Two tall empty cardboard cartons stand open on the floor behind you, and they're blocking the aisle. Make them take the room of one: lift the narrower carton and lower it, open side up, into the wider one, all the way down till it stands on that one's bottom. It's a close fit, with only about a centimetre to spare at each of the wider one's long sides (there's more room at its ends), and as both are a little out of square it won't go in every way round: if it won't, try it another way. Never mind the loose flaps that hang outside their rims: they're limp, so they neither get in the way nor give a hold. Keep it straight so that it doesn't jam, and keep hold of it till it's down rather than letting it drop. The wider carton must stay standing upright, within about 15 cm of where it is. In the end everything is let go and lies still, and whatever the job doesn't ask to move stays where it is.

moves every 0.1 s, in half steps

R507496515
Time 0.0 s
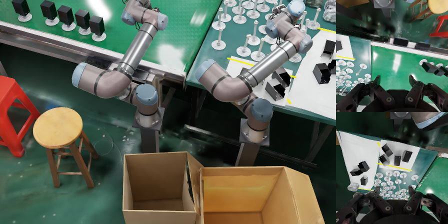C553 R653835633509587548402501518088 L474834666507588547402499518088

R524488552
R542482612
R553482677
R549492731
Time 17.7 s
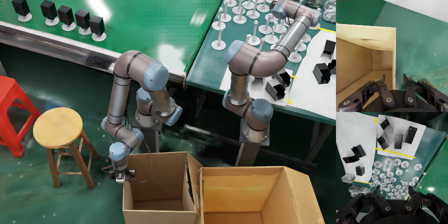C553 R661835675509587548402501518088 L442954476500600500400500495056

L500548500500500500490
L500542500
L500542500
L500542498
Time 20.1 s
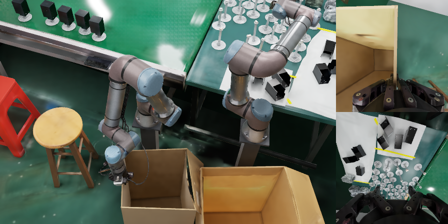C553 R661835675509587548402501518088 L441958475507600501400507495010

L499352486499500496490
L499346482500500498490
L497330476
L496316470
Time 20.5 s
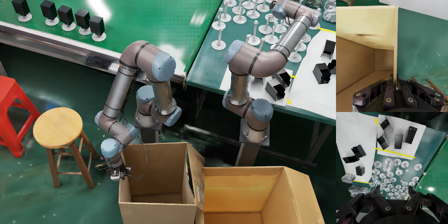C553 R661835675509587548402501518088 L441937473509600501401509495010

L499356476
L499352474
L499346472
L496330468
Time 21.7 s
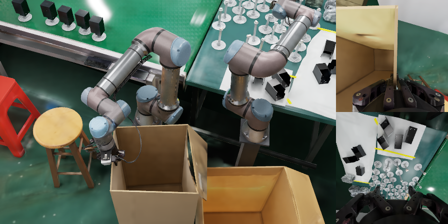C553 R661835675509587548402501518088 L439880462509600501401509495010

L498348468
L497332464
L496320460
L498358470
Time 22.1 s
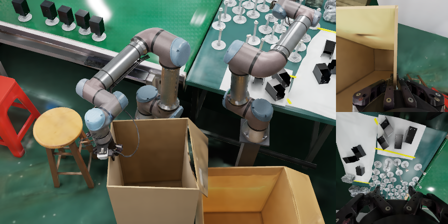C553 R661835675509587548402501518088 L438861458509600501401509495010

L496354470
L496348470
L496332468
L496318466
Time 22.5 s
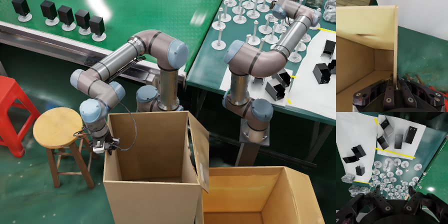C553 R661835675509587548402501518088 L437842454509600501401509495010

L499358474
L499354476
L499350476
L499332476
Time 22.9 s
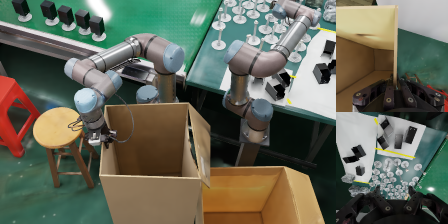C553 R661835675509587548402501518088 L437824451509600501401509495010

L497318476
L499358482
L502402487
L503446493
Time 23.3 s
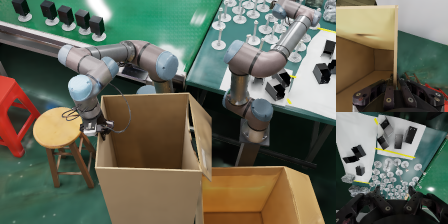C553 R661835675509587548402501518088 L436806449509600501401509495010

L503474495
L502488498
L502496498
hold
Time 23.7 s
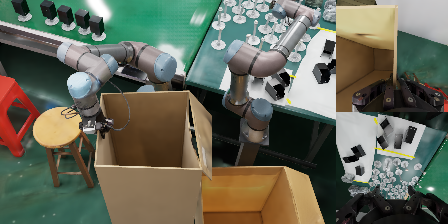C553 R661835675509587548402501518088 L437803449509600501401509495010

hold
hold
hold
hold
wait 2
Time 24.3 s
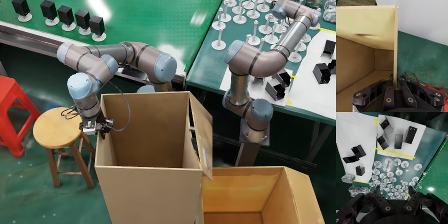C553 R661835675509587548402501518088 L437804448509600501401509495010

hold
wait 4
L509498494
L537498481
L580498460
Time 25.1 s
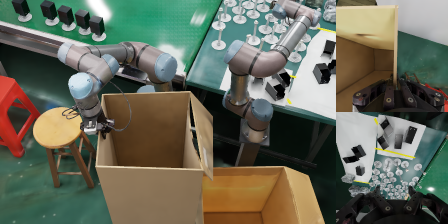C553 R661835675509587548402501518088 L437803448509600501401509495010

L635498437
L693498422500502500490
L750498415
L709498433
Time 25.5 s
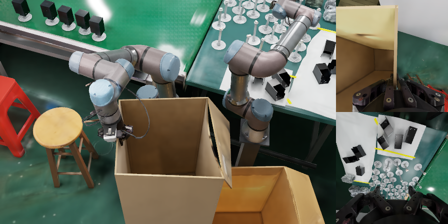C553 R661835675509587548402501518088 L459803440509600501400509495010

L745498440500502502490
L783500456
L732500469
L772502486
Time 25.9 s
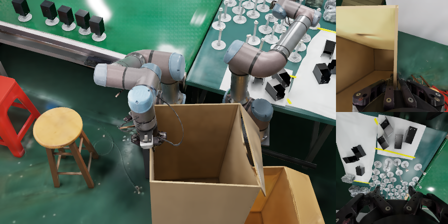C553 R661835675509587548402501518088 L485803434508600501400508496010

L701502498
L743502514500502500490
L778504536
L728502533
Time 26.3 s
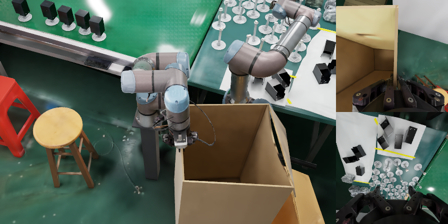C553 R661835675509587548402501518088 L518803435508600501400508496010

L751504553
L750504570500502498490
L695504560
L691504569
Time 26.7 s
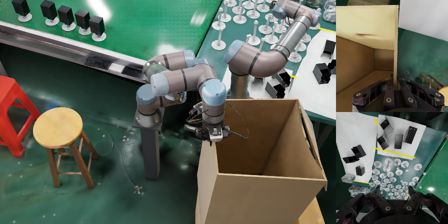C553 R661835675509587548402501518088 L546803442508600501400508497010

L664504568
L633504558
L593502541
L558502525
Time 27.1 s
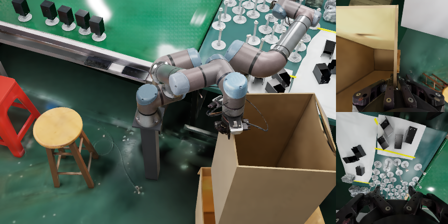C553 R661835675509587548402501518088 L562804449508600501400508497010

L531500512
L515500503
L508500500
L506500497
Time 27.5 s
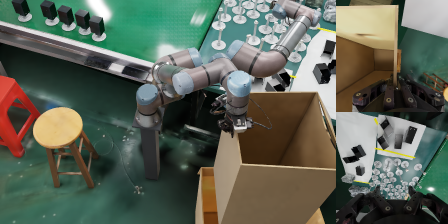C553 R661835675509587548402501518088 L565804450508600501400508497010

L504500497
hold
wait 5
L498512500
L498524500
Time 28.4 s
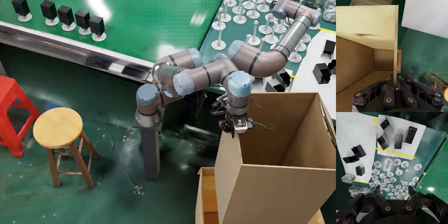C553 R661835675509587548402501518088 L566804450508600501400508497010

L498536500
L498540502
L498546502
L498548502502500502490
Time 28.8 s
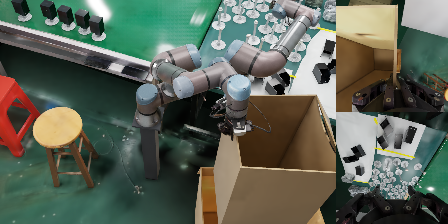C553 R661835675509587548402501518088 L566809450508600501400508497010

L498548502
L498548502
L498540502
L498540502
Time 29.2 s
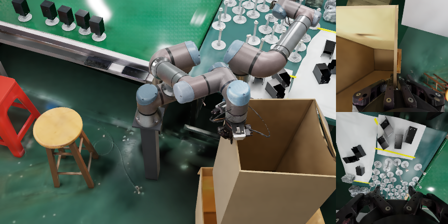C553 R661835675509587548402501518088 L566815450508600502400508497010

L498540502
L498542502
L498546502
L498548502
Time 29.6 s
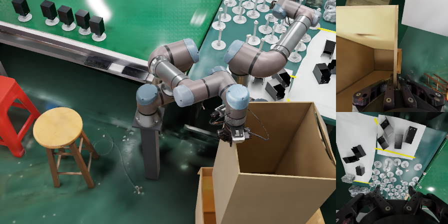C553 R661835675509587548402501518088 L565820450508600502400508497010

L498548502
L498548502
L498548502
L498540502
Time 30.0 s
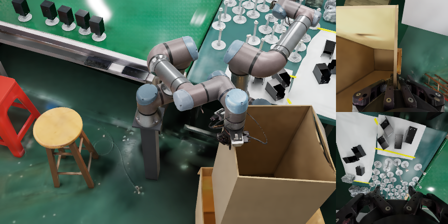C553 R661835675509587548402501518088 L565826450508600502400508497010

L498540502
L498540502
L498544502
L498546500
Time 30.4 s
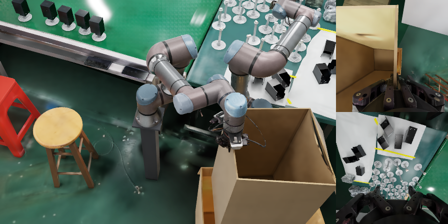C553 R661835675509587548402501518088 L565831450508600502400508497010

L498548500
L498548500
L498548502
L498548502
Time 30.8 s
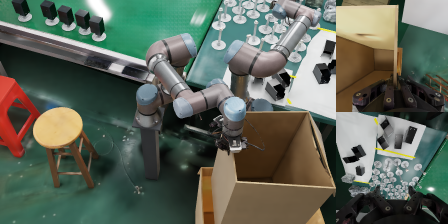C553 R661835675509587548402501518088 L565837450508600502400508497010

L498540502
L498540502
L498540502
L498544502
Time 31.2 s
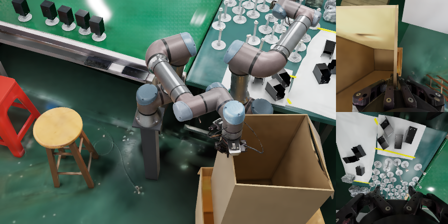C553 R661835675509587548402501518088 L565842450508600502400508497010

L500546502
L500548502
L500548500
L498548502
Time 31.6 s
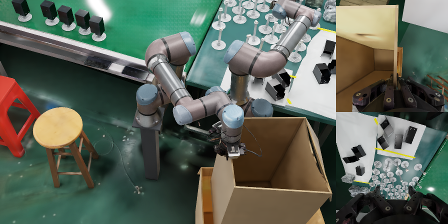C553 R661835675509587548402501518088 L565848450508600502400508497010

L498548502
L498540502
L498540502
L498540502
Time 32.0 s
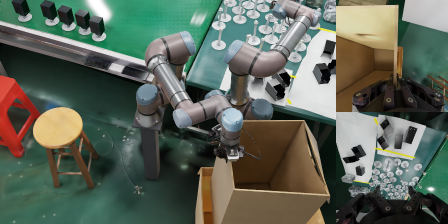C553 R661835675509587548402501518088 L565853450508600502400508497010

L498544502
L498546502
L498548502
L500548502
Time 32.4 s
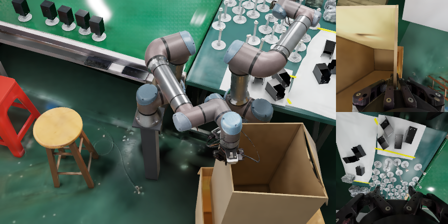C553 R661835675509587548402501518088 L565859450508600502400508497010

L500548500
L500548500
L498540502
L498542502
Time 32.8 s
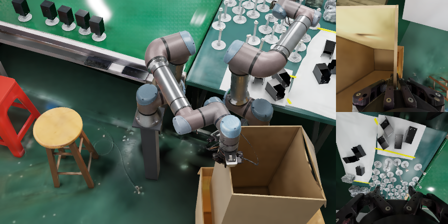C553 R661835675509587548402501518088 L565864450508600502400508497010

L498544502
L498546502
L500548502
L500550500
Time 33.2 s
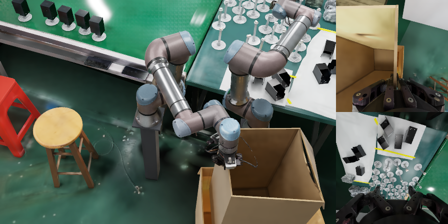C553 R661835675509587548402501518088 L565869450508600502400508497010

L500552500
L500552500
L498552502
L498542502
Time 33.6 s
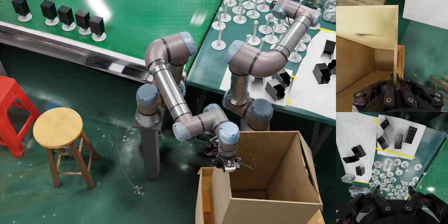C553 R661835675509587548402501518088 L565875450508600502400508497010

L498542502
L498544502
L498548502
L500550502
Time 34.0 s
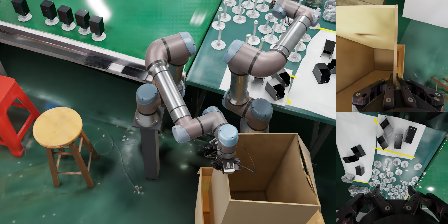C553 R661835675509587548402501518088 L565879450508600502400508497010

L500552500
L500552500
L498552500
L498552502
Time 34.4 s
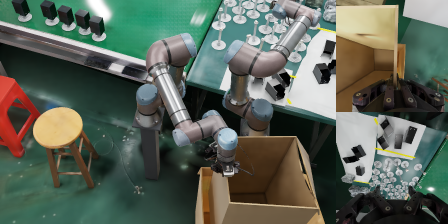C553 R661835675509587548402501518088 L565885450508600502400508497010

L498542502
L498542502
L498544502
L498546502
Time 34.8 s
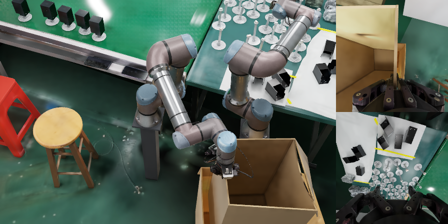C553 R661835675509587548402501518088 L565891450508600502400508497010

L498550502
L500550502
L500552500
L500552500
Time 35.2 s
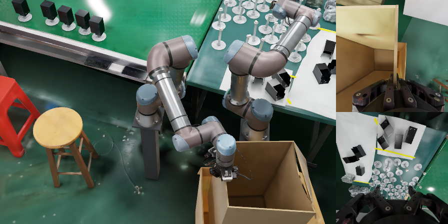C553 R661835675509587548402501518088 L565897450508600502400508497010

L498552502
L498544502
L498544502
L498544502
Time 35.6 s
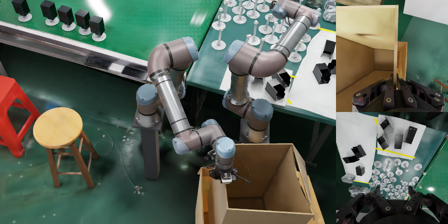C553 R661835675509587548402501518088 L565902450508600502400508497010

L498546502
L498550502
L498550502
L498552502
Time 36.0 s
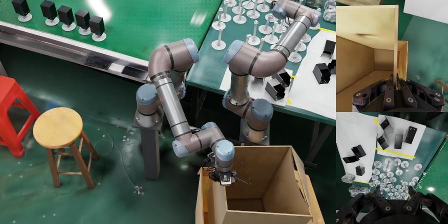C553 R661835675509587548402501518088 L565908450508600502400508497010

L500552502
L500552502
L500542502
L498542502
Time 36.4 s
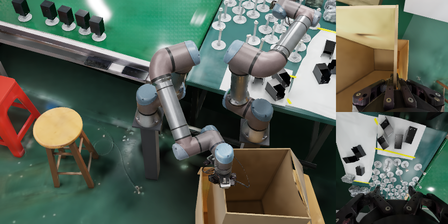C553 R661835675509587548402501518088 L565913450508600502400508497010

L498544502
L498546502
L498550502
L498550502
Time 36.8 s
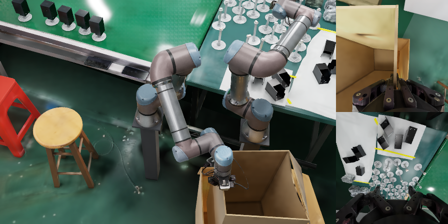C553 R661835675509587548402501518088 L565918450508600502400508497010

L498552502
L498552502
L498552502
L498544502
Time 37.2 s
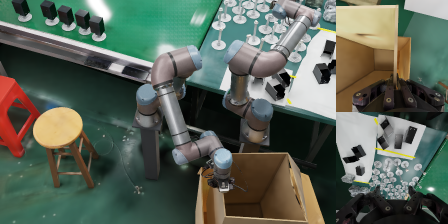C553 R661835675509587548402501518088 L565924450508600502400508497010

L498544502
L498544502
L498546502
L498548502
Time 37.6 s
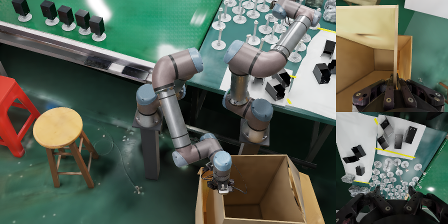C553 R661835675509587548402501518088 L565930450508600502400508497010

L498550502
L498552502
L498552502
L498552502
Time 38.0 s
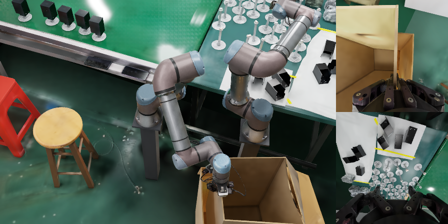C553 R661835675509587548402501518088 L565935450508600502400508497010

L498542502
L498542502
L498544502
L498546502
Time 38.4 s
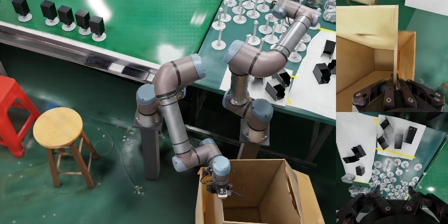C553 R661835675509587548402501518088 L565941450508600502400508497010

L498550502
L498550502
L498552502
L498552502
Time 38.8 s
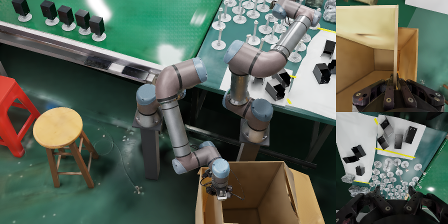C553 R661835675509587548402501518088 L565946450508600502400508497010

L498552502
L498544502
L498542502
L498542502
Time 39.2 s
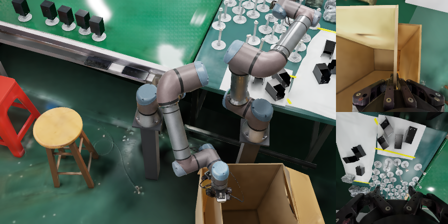C553 R661835675509587548402501518088 L565952450508600502400508497010

L498544502
L498544502
L498542502
L498538502
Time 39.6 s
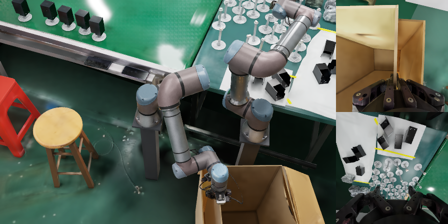C553 R661835675509587548402501518088 L565957450508600502400508497010

L498536502
L498532502
L498530502
L498528502
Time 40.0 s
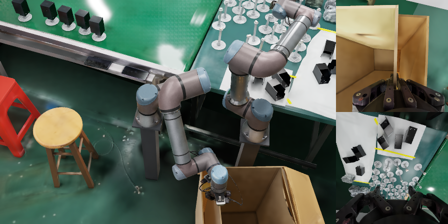C553 R661835675509587548402501518088 L565960450508600502400508497010

L498524502
L499522504
L499520504
L499518504
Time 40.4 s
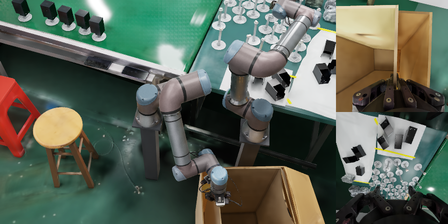C553 R661835675509587548402501518088 L565963450508600502400508497010

L498516502
L498516502
L498514502
L498514502
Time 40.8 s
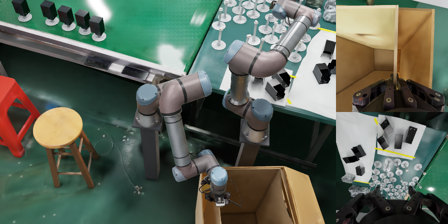C553 R661835675509587548402501518088 L565965450508600502400508497010

L498512502
L498510502
L498510502
L498510502
